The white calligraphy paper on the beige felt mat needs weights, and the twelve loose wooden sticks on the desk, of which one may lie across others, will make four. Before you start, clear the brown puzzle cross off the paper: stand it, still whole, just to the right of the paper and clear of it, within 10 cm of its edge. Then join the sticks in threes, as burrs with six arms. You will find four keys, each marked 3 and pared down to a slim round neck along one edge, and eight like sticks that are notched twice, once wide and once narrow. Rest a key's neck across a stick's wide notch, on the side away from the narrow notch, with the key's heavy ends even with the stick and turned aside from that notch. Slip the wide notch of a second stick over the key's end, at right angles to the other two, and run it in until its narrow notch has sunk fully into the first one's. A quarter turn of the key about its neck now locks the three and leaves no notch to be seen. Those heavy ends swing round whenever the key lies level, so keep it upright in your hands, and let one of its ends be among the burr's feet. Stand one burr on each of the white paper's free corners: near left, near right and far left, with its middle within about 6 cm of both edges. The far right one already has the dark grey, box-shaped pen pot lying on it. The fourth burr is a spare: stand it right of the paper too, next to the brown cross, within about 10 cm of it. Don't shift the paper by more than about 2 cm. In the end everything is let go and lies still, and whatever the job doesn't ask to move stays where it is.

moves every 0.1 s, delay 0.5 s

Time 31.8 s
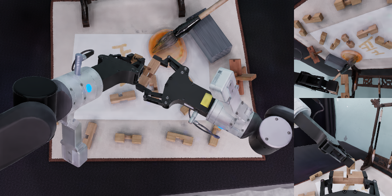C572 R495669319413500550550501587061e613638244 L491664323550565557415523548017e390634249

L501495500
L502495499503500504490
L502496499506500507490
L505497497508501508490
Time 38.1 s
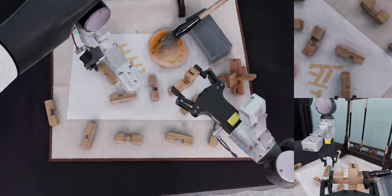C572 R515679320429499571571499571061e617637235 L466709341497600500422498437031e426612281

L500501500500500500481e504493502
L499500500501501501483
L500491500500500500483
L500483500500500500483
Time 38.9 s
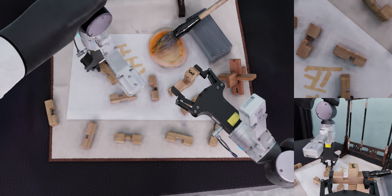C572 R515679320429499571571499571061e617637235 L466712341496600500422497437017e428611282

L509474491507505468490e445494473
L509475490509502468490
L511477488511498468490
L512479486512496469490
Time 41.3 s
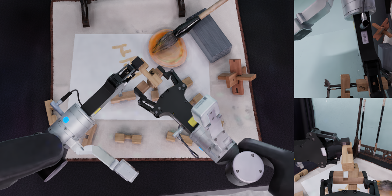C572 R496680320430500571571499570061e607648240 L493665323572487568497597522017e388630248

hold
hold
L500502500
L501504500501501501490
L501506500
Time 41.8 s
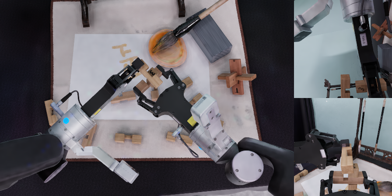C572 R496679320429500571571499571061e607648241 L493665323572487568497598522017e388630248

L501506500501501501490
L500506500
L500508499
L500507499
L501505500
L500503502
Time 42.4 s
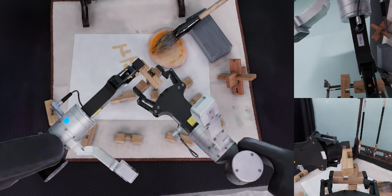C572 R495679320429500571571499571061e607648241 L493666323572486568497597523017e388630248

L499502503
L498501503
L498500503499500499490
L498501503497500497490
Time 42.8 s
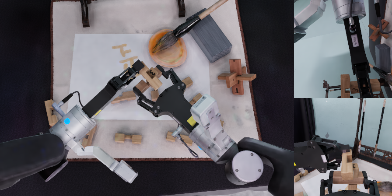C572 R495679320429500571571499571061e607648241 L493668323573486567496597524017e389631248

L498502503495500495490
L499503501495500495490
L500504501495500495490
L500505501494500495490
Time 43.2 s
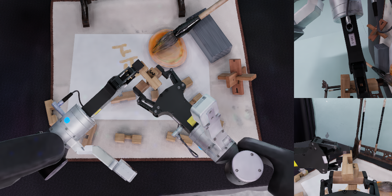C572 R495679320429500571571499571061e607648241 L492669324573487567497597523017e389631249

L500505500495500495490
L502505499497498497490
L503507498499497500490
L504506497500498500490
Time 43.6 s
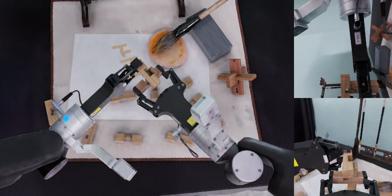C572 R495679320429500571571499571061e607648241 L492670324572486568503599517017e389632248

L503506498
L503507499
L502506500
L501506499
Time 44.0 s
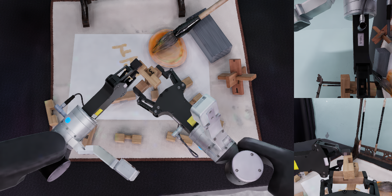C572 R495679320429500571571499571061e607648241 L492672325570486570508599511017e390634248

R499499498 L501507499
L500507498499500501490
L500504497498500502490
L500503497496500504490
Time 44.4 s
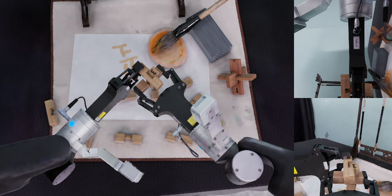C572 R496680320430500571571499570061e607648241 L493673324569486571508599512017e391636248

L499503498494500505490
L498503499493499506490
L498503500494499506490
L497504501496499504490
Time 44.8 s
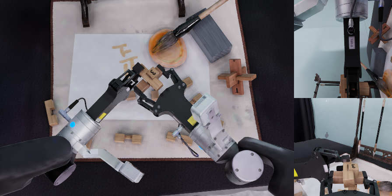C572 R496680320430500571571499570061e607648241 L493675324569487571508599511017e392636248

L495505502
L496508502499498501490
L497509501
R502502501 L499509501
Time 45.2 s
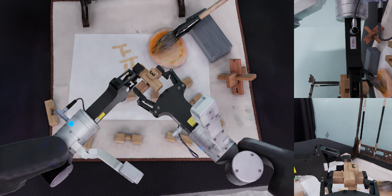C572 R496680320429500571571499571061e607648241 L492675324569497573501600504017e389633248

R501502501 L501509502500501501490
L501510501
L499508501
L498507500
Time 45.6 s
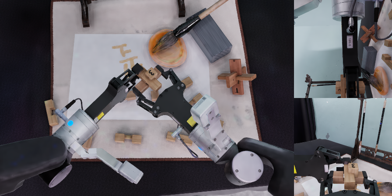C572 R495679320429499571571499571061e607648241 L492677324568500573499600502017e389632248

R499498499 L498506500
R499498499 L498506500
L498506500
L498506500
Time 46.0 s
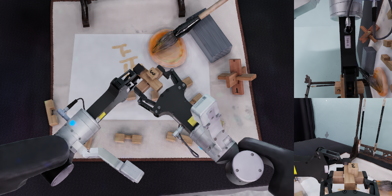C572 R496680320430500571571499570061e607648241 L492678325568499573499600503017e390633248

L498506500
L500500500500500500490
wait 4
L499500499
L497499499
L497498498
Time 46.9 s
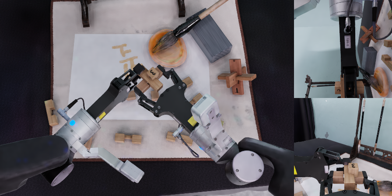C572 R496680320430500571571499570061e607648241 L493678325569498573499600503017e390633248

R500502501 L497498498
R501503501 L498499499
R502503502
R502503502
R502502501
R501501501
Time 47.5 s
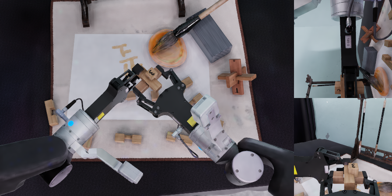C572 R495679319429499571571499571061e607648241 L492677324569498573499600503017e389633248

hold
hold
hold
L499499499499498501490
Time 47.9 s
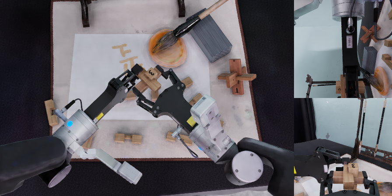C572 R495679320429499571571499571061e607648241 L492677324568499573499600503017e389632247

L498499498498497503490
L498500499499497502490
R502501501 L497501501
R502501501 L497504501500498500490
R502501501 L498506501
R502501502 L500509502499500500490
R502500501 L501510502499503500490
L501509501499504500490
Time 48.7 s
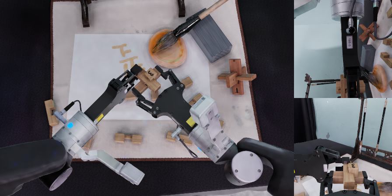C572 R495679319429499570570499571061e607648241 L491676323566502575496600501017e388632247

L500506501
L499503501
L499502500
L499502500
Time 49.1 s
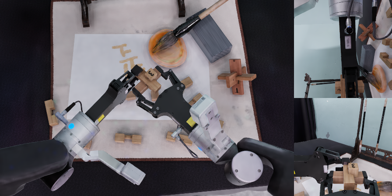C572 R495680319429500570570499571061e607648241 L491678324567501575497600502017e389632247

L499502500
L499502500
L499502500
hold
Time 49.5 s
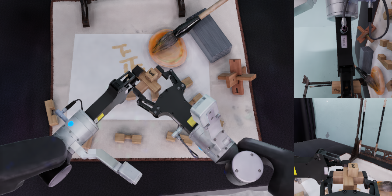C572 R495680320429500571571499571061e607648241 L492679324569501573497600501017e389632248

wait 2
L500500500
L500500500500500500515
L500500500500500500515
L500500500500500500512
R498502498
R498501498
R498501498
R498501499
L495499494
L489499488
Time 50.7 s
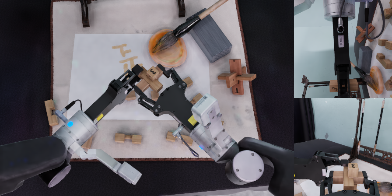C572 R496679320430499571571499570061e607648241 L491680324569502573496600501031e389632248

L480499487496499498500
L474498489491497495500
L474496501484494490500
L478495512478493486500
L482492518476492484500
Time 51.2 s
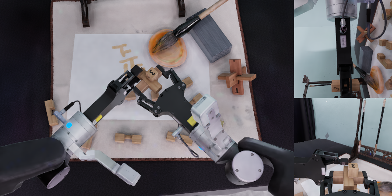C572 R496679320429499571571499571061e607648241 L490679323569501573497600501031e388632246

L483490521476491484500
L493484513475492484500
L500479505475492483500
L511479494476492483500
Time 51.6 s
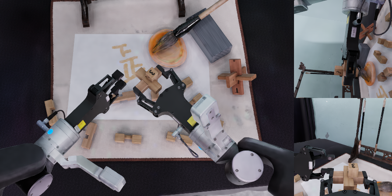C572 R495679320429499571571499571061e607648241 L481679321565509576508598482031e382627241

L517485486476492484500
L521487482475492483500
L520488482475492483500
L520489484477493484500e503508501
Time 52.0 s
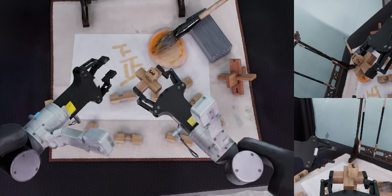C572 R495679320429499571571499571061e607648241 L475676326558525577535578449031e379623238

L520490485478493486500e504510503
L522493487483495489500
L524494490489497491500
L519501499494498495500
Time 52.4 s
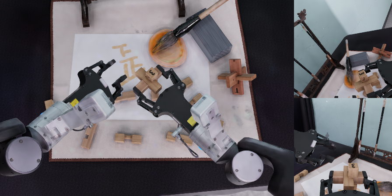C572 R495679320429499571571499571061e607648241 L481672321556540573559542431031e379621237

L515505506
L507505506
L502502502
hold
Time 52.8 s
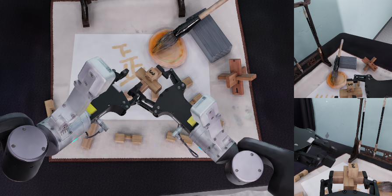C572 R495679320429499571571499571061e607648241 L489669315558550565571509430031e381624239

hold
hold
L503503504500503500500
L505505507500506499500
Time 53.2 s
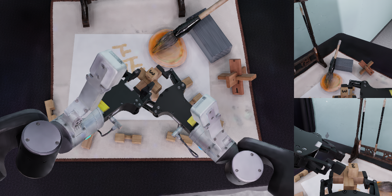C572 R495679320429499571571499571061e607648241 L494670316559550563572504430031e384628243

L506506511500504499500
L507507511
L507504506
L506503504
L505503505
L504502504
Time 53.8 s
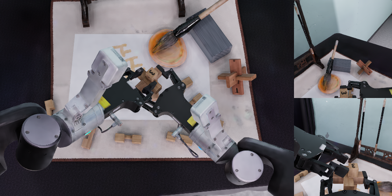C572 R495679320429499571571499571061e607648241 L496672317562550560568503427031e384628244

L503501504
L503501504
L502501502501500500469
L502500501501500500469
